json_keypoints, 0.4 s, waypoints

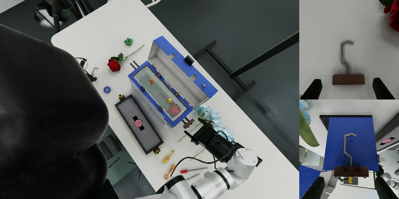R 389 -232 200, -8 79 -61, -99 -10 -1, 82. L 72 383 45, 39 27 -88, 58 -82 0, 82. Camera 202 -124 894, 12 18 -98, 82 -58 0
{"right": {"points": [398.1, -326.3, 274.0, 439.7, -226.8, 200.6, 337.9, -237.4, 200.0]}, "left": {"points": [25.3, 349.8, 150.8, 101.7, 340.7, 45.4, 42.8, 424.4, 45.2]}}

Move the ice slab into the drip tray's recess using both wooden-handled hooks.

{"right": {"points": [394.0, -307.8, 256.6, 435.7, -208.6, 182.8, 333.3, -219.1, 182.6]}, "left": {"points": [26.2, 348.2, 124.7, 102.8, 338.9, 19.4, 43.6, 422.6, 18.9]}}
